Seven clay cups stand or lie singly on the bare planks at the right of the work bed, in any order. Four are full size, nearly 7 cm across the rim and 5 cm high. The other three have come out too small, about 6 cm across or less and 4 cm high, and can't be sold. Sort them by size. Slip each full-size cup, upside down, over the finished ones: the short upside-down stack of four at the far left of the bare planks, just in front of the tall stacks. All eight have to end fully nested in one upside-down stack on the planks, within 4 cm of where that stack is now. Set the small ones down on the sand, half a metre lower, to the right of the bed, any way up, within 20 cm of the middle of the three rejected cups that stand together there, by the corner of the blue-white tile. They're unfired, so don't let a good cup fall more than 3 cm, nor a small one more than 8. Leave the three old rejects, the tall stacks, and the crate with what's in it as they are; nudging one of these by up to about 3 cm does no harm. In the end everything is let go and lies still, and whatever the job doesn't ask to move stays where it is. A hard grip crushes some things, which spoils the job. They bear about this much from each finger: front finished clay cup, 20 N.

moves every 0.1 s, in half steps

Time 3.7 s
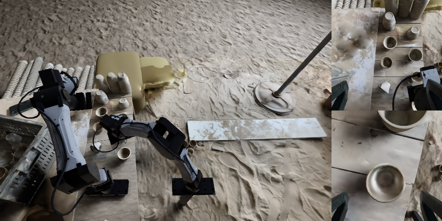C555 R440723362487592537592498538092 L401650363486580558598501521098

R490546531500500504500 L411422492550470510500
R494538521499498502495 L434446500538480508500
R496536509497496501495 L449464504528486504500
R498524506497496501495 L473474509520496503500
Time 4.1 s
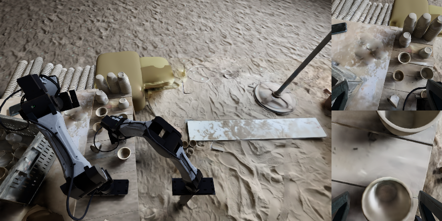C555 R438729364486592537593498538088 L389644361474570567594500535098

R500514504497496501495 L490480509514500503500
R504508501497498501495 L499480508512502502500
R504510501498498499495 L502484505510502502500
R506510502498498499495 L502484505508502501500
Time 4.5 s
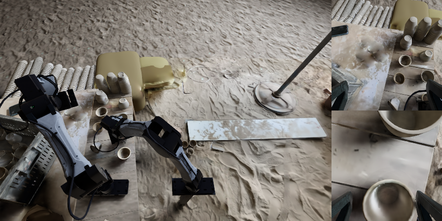C555 R438729365486591538592499538081 L388643361474568569593500535098

R506510502498498499495 L503486503508502501500
R506508500498498499495 L501488503507502503500
R507508498496498499495 L502490501
R505508498496498499495 L500494500
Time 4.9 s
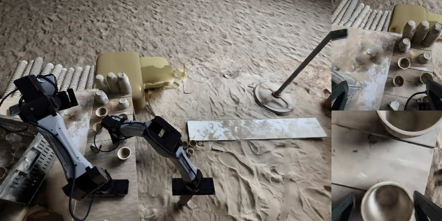C555 R438729365486591538592499539075 L389642361474566571594500535098

R503506497496498499495
R503504497498500499495
R501504496498500499495
R501502496500500500495
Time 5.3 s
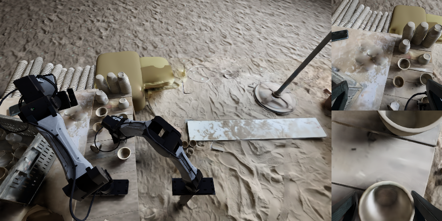C555 R438730365486592537592499539067 L389641361474565572594500535098

R501500498500500500495
R500498500500500500495
R497496501499500502495
R497496501499500502495
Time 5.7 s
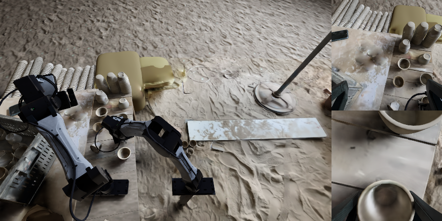C555 R438731364486592536592499539060 L389641361474565572594500535098

R497496501500500500495
R499496502
R499496502
R499496502
R499496502
R497496501
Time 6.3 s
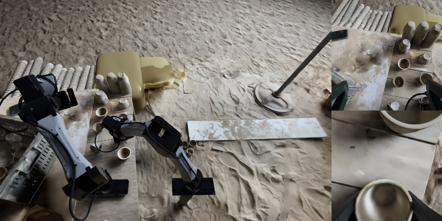C555 R439731364486592536592499539057 L389641362474565571594500535098

R497496501502500501495
R497496503501500503495
hold
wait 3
R499498502502500501495
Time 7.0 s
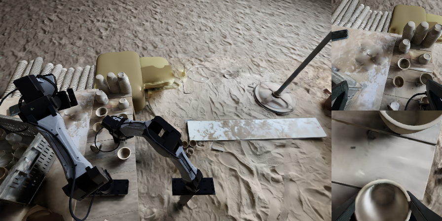C555 R438730364486592536592499539054 L389641362474565571594500535098

R497498501502500501495
R499498502502500501495
R500498500500500500508
hold
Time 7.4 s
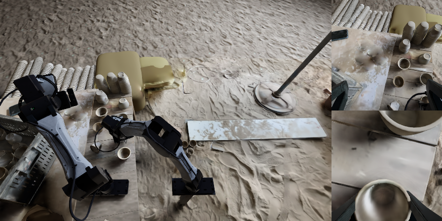C555 R438730365485592536592499539054 L389641362474565571594500535098

hold
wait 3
R505482498 L502512511497488492500
R508464495497500497500 L506524524492478486500
R509444499 L518546548487466478500
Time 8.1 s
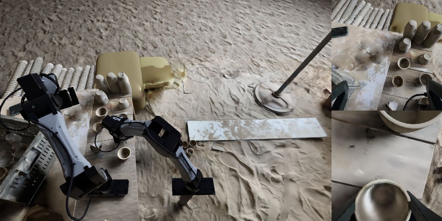C555 R439730364487593535592498539054 L390644364473568568592498538098

R507426505500500500500 L526560566483456472500
R527424513 L536576580479446471500
R550432515 L539582588476438474500
R593454521 L545584590477432482500
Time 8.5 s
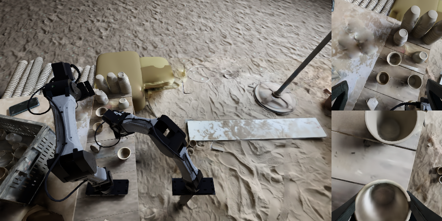C555 R443721367487592536592498539054 L399658380474581553584492554098

R625476520498496499500 L546584586480430490500
R643506525497494497500 L549588579485432501495
R637520533498494499500 L549588574486432509495
R620544538501492503500 L552588571493436519500
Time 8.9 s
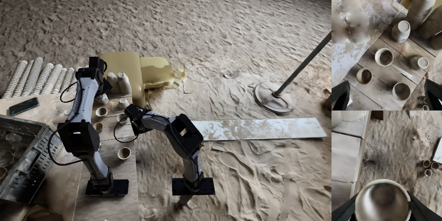C555 R469723372492594533593496536054 L410676396465587534567498574094

R611564540502492505500 L554588572496440526500
R598584542504490506500 L557592563503444536500
R585592546506490507500 L558590561510450542500
R573604549506490507500 L564594552519456546500
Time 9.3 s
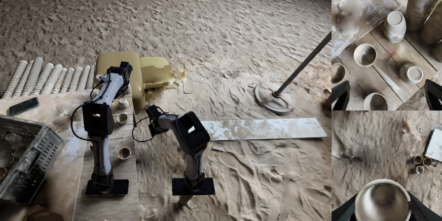C555 R490737377494595532594495534054 L423695410447582523549507587094

R570622546504490506500 L565592548526464551500
R568634541502490505500 L565590538532472551500
R567634538504490506500 L567584537537480549500
R560634538504492506500 L558570527537488542500
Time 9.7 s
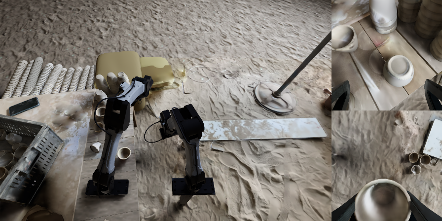C555 R505760381495596528594495533054 L436714416430567524539508592094

R555636534506492507500 L552556522535494537500
R551642530506492507500 L532534512527496530500
R544642532506494507500 L517522506519498524500
R536644533508494507500 L506506502513498518500
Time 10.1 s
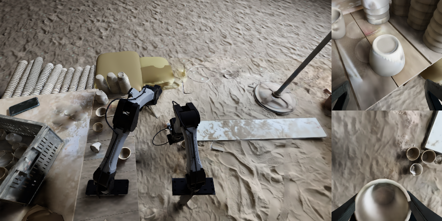C555 R517785383496597524594496533054 L442723418423556530537502593094

R532644527508494507500 L500494500509500514500
R526650516505496508500 L501490498506500513500
R524654505502496507500 L500492496501502513500
R520656497500496506500 L499494491499502513500
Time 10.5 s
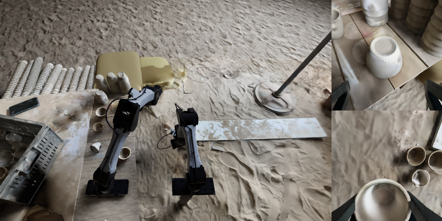C555 R523811385495597525595497532054 L442723419422554531536498593094

R520656493500496506500 L501494492498502512500
R515648489499498508500 L501496492496502509500
R512638485497498507500 L499500491495500507500
R500614483497496507500 L497502492495500507500
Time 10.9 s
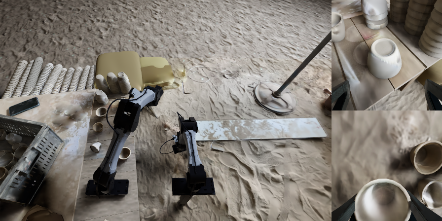C555 R527833386494596526595497531054 L443722418421552532537499593094

R490596481496496505500 L496504494
R485572477494496504500
R486560475493496506500
R489544472492496505500
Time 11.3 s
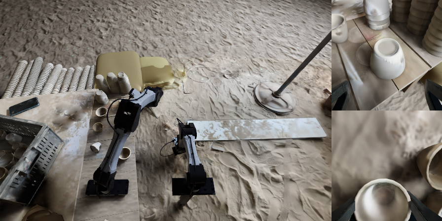C555 R528845388494596528595497532054 L442723417419550531537502593094

R487538472492498505500
R486526469492496505500
R489520468492498505500
R489516466492498505500
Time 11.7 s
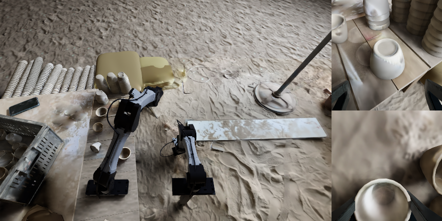C555 R528848388494596528595497532054 L442722418419550531537501593094

R489514468492498505500
R489514468492498505500
R489514468492498505500
R490512470494498504500
R493510478
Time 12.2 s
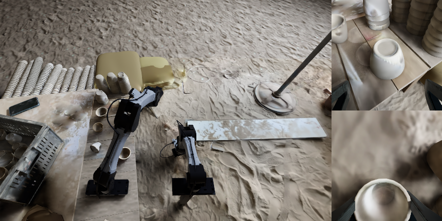C555 R527849385492596525595499533054 L442722418419550531537501593094

R496504488
R497500497
hold
hold
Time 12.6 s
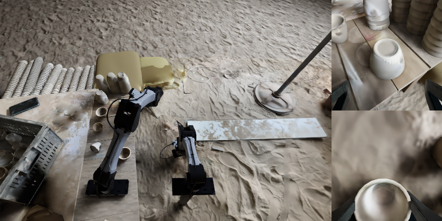C555 R527850384492597524594500533054 L442722418419550531537501593094

R498498506
R498498506
R499496508
R500498506
R500498506
R500498506
R499498504
R500498504
R500498504
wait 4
R501498503500500500527 L477508515501500498500
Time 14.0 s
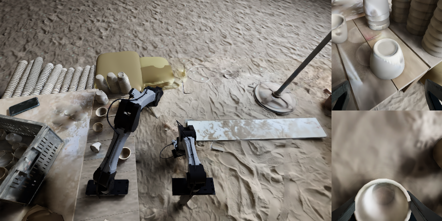C555 R527850384492597524594500533054 L442722418419550531537501593094

R501498503500500500527 L457518528503502497500
R503480503502500501516 L439528530
R507462505 L423530528
R507418503506500502500 L433512530503498497500
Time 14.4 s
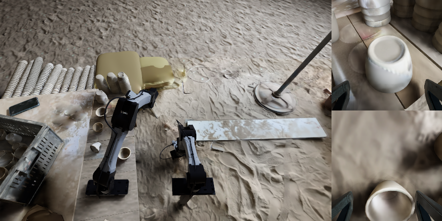C555 R527848380492597522594501533080 L434731420419551530537504593094

R506382513509498504500 L450498530508500497500
R500344523515492506500 L472488523508502497495
R497326531518490509500 L480494512503502497495
R496320526520488510500 L485490505501502498495
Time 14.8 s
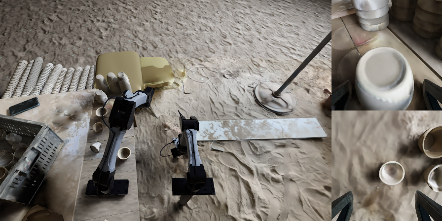C555 R526824378489597523593502536080 L430732423419550532537501593089

R495322518519486512500 L484490502501500498495
R494326504515486510500 L485490499499500497495
R493328495513486511500 L484488496499500497495
R490330488511484511500 L484488496499498497495
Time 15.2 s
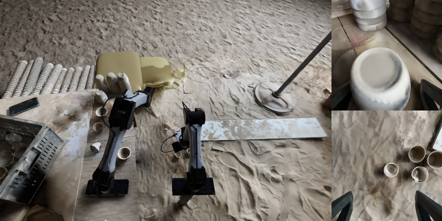C555 R525795378483594530591503542080 L430732424420550533538500592083

R489332479508484512500 L483488494497498497495
R489336472504484512500 L486488497497498497495
R489338462502486511500 L491490496498500499495
R487342454498486510500 L499490497500500500495
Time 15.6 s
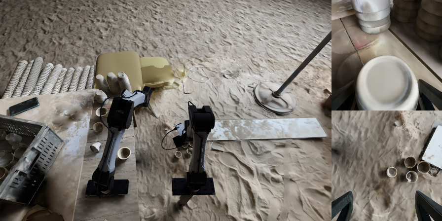C555 R524766377477590537588503548080 L428732423420551531537502593076

R487344444496484511500 L504490500502500501495
R487348439494484510500 L506492502503500499495
R486350435491484512500 L505492504503500499495
R484354430489484511500 L505492504503500499495
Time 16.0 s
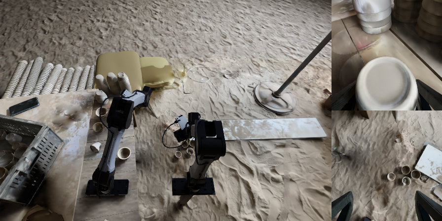C555 R522737374471586542584501554080 L428731423420551531537502593069

R484356430489484511500 L505494504502500501495
R482350440494484510500 L502494505504500500495
R483348444498486510500 L502494505504500500495
R480366445499486508500 L500496504504500500495
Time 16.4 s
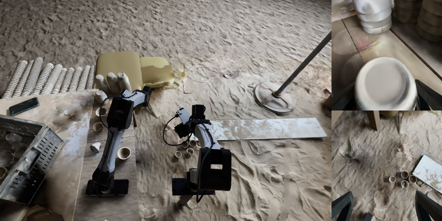C555 R520713370466583545580500560080 L428731423420552531537503593068

R479384449499486508500 L500494504504500500508
R483418455498488506500 L500496504
R486438465500492506500 L500496504
R491466473499494504500 L500496504
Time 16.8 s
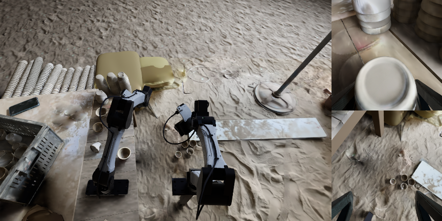C555 R519696365463580547577499563080 L428731423420552531537502593068

R494480483
R495488492
R496488499
R496486500
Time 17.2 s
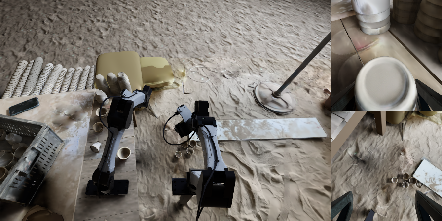C555 R518696363462581546577500564080 L428731423420552531537501593068

R497486501
R497488501
R497492501
R498496499
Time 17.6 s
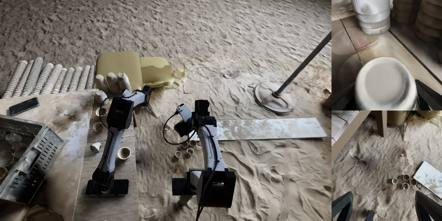C555 R518694364461580546576500565080 L428731423420552531537501593068

hold
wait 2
R476504491501490503500 L500476500499500502500
R451508481503478503500 L500454500497502503500
R415520465504460506500 L493422506497510501500
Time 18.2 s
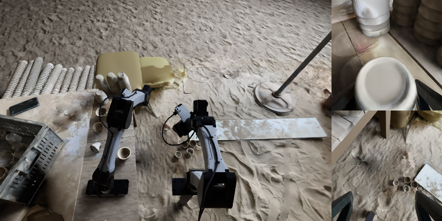C555 R514694362457579544572500570080 L428728424420551532538501593068

R388534451505448508500 L488398510498518499500
R368548441505440508518 L480400507496536499500
R360548440507436509518 L474420505493548495500
R356548440508434512509 L463448501490562494500
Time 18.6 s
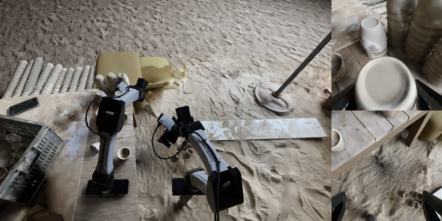C555 R492700352441576527544501590097 L424710421426552543551501586068

R354550444508434512500 L461462506490572494500
R360556446506436511500 L458466503490584492500
R364554448506436511500 L456460502493592491500
R382550455506444511500 L453460499497592490500
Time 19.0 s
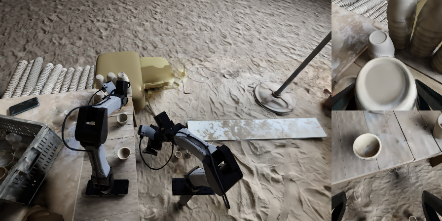C555 R470709341433574503508503600097 L412704415446560559575504565068

R399544461505452508500 L454464497499592491500
R425530478505466508500 L463484501501582492500
R442518490505476508500 L474500501500572494500
R464508499506486507500 L493512508502556494500
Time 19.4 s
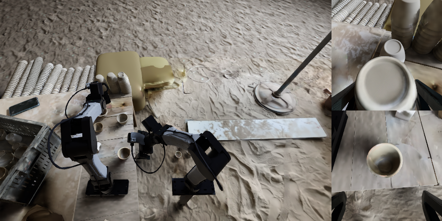C555 R459714337432573491490502599097 L399700410467564569591502542068

R478504500504492506500 L503514510504542495500
R489502500 L513506516508530497500
R492504499 L516498519510522497500
R494506498 L516494519510516497500
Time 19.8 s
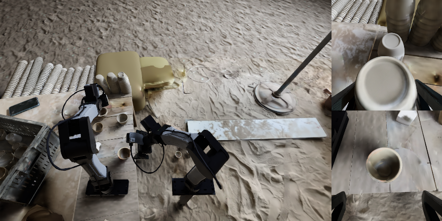C555 R458714337431572491488501599097 L399702409474566571595502532068

R494506498 L512492520510512497500
R496506499 L510492519511510498500
R499506497 L508492518511510498500
R499504497 L505494515509508499500
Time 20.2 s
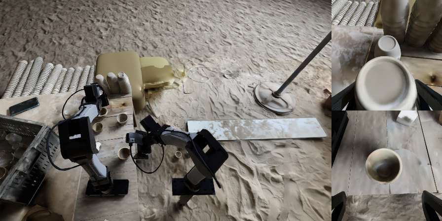C555 R457715337431571491487500599097 L400702410478564573596501529068

L503496510507506498500
L502500507
R503504499 L501502503
R503504499 L500504500
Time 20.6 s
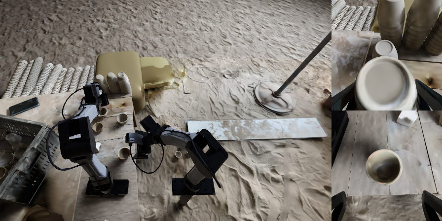C555 R457714337431571491487500599097 L400701412480562576596499526068

R503504499 L498506499
R503502499 L498506499
R503502499 L499506497
L499506497
L499506497
L498506499
L500506500
L500506500
L500506500
L500504500
L500504500
L500504500
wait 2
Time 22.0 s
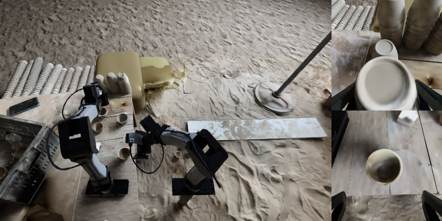C555 R457715337431571491487500599097 L400701412480562576596499526068

hold
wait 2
R474514501502502501500 L490494526507498503500
R447528499503502503500 L477488553517498506500
R430546497 L467490586523498507500
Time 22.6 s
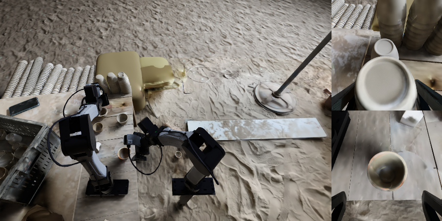C555 R453718335431572488485502599097 L399704414480563575596499527068

R429552501506504502500 L458482608527500508500
R439542509507508503500 L461476607527500508500
R448534512507508503500 L468476595523500507500
R459520518509508505495 L484488564519502507500
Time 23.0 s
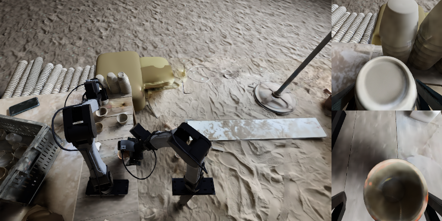C555 R446727332433573486484504599097 L394707428477557579596500528068

R466516521507508505495 L494502543515502506500
R472504522509506505495 L500516523511502504500
R478496519507506503495 L502526518509502504500
R480490518509504504495 L504530512509502504500
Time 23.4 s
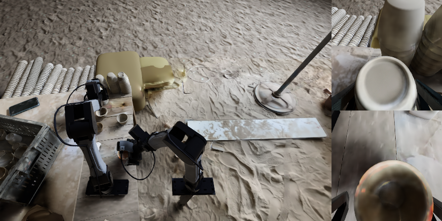C555 R445730333433573487485504599090 L393712431477555580596500528068

R483488517509504504495 L503532508507502503500
R483488517509504504495 L504528506
R483488517507504503495 L504520506506502502500
R483490515507504505495 L504508506
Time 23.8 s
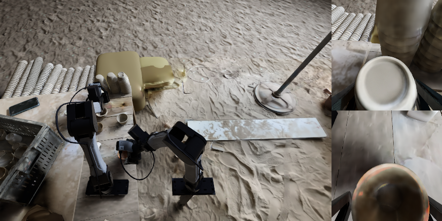C555 R444729334432572489486502599083 L393717431477554581596500527068

R489492513505502504495 L505502504
R496498505502502501495 L505498504
R500502500500500500495 L506498502
R500502500500500500495 L506500502
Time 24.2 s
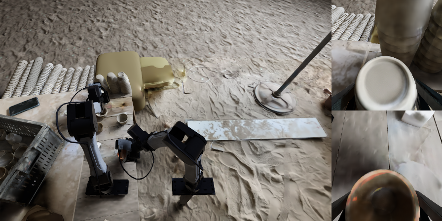C555 R442728335431572491487500599076 L393718432477554581596500527068

R501502498498500499495 L505498504
R501502498498500499495 L503498503
R501500498498500499495
R501500498500500500495
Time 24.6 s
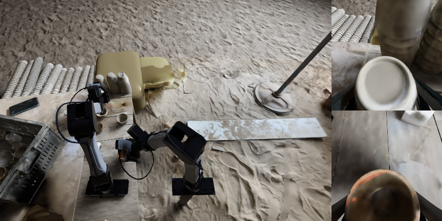C555 R442728335431572491487500599069 L393717432477553582596500527068

hold
hold
hold
hold
R503500499500500500495
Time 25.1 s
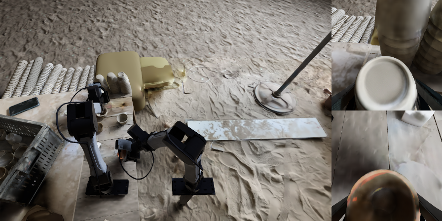C555 R442728335431572491487500599068 L393717432477552582596500527068

R502500501500500500495
R501500498500500500495
R501500498500500500508
hold
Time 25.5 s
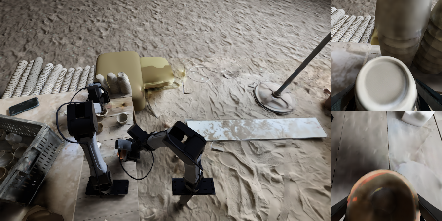C555 R442728335431572491487500599067 L393717432477553582596500527068

hold
hold
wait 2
R506484496497500497500 L501502498498500499522
R509466493495500496500 L501502498498500499522
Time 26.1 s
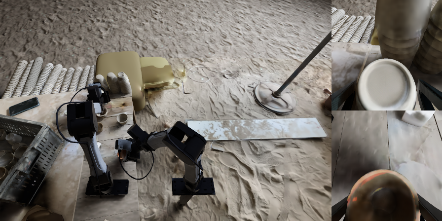C555 R443728335432572490487501599067 L393717432477553582596500527082

R506432502491504501500 L506492483496500499513
R495398513489508511500 L513484466494500498500
R484368537482520530500 L520462437488498487500
R484356547473530543500 L526428416487494478500
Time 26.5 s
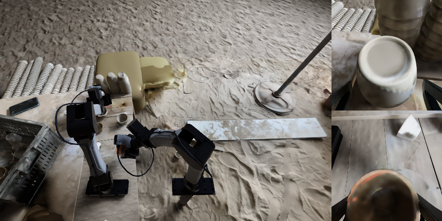C555 R442715337427568492493505600067 L394718426478558579596499528089

R489360562465538551500 L531404413484490458500
R487362568463540557500 L537408414478486440500
R487366574464540561500 L542432418468484428500
R489372579465540564500 L540448419462482421500
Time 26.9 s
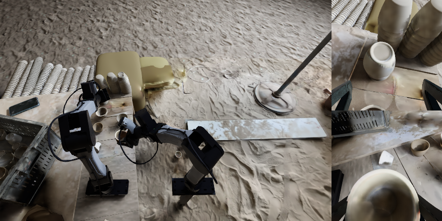C555 R441700346414550500512519597067 L399703418486564576593482532089

R492378587465540564500 L544448418460482420500
R494378594467540564500 L550444414461482418500
R495380601469540565500 L556434415462482419509
R498392604469542563500 L560428416463482417509
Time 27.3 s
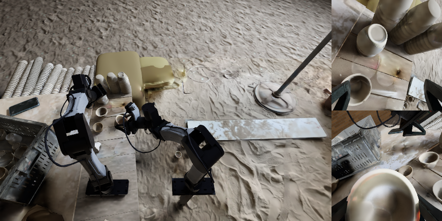C555 R441686360405526515525541588067 L402695411505576565579457544092

R503402610467544562500 L562424417463482417505
R504400617469546563500 L565424416463482417500
R508402625473550565500 L568426417463482417500
R510402630475552565500 L570428418461482417500
